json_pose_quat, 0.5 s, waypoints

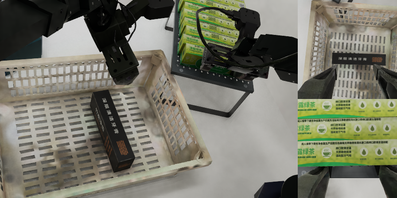R 347 -217 157, 48 -14 -86, -27 -96 0, 69. L 278 55 242, 11 -42 -90, -97 -24 0, 57. Camera -118 201 713, 54 -31 -78, -18 -95 26
{"right": {"position": [0.347, -0.217, 0.157], "rotation": [0.037, 0.957, -0.130, 0.257], "gripper": 0.069}, "left": {"position": [0.278, 0.055, 0.242], "rotation": [0.137, 0.767, -0.602, 0.177], "gripper": 0.057}}

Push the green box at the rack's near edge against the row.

{"left": {"position": [0.278, 0.057, 0.239], "rotation": [0.138, 0.770, -0.599, 0.173]}}
